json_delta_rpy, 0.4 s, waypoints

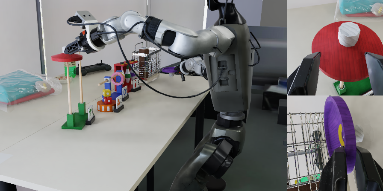R 272 -392 59, 69 -63 -36, -31 20 -93, 10. L 386 317 252, 89 -21 -40, -24 -97 -1, 45. Camera -159 1178 400, 34 -90 -27, -93 -35 0

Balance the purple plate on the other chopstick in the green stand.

{"right": {"position": {"x": -4.1, "y": 30.0, "z": 39.9}, "rotation": {"roll": -16.7, "pitch": 2.1, "yaw": 11.3}, "grip": 0.00}, "left": {"position": {"x": -22.0, "y": -0.7, "z": 18.6}, "rotation": {"roll": -1.0, "pitch": -1.6, "yaw": -1.2}, "grip": 0.55}}
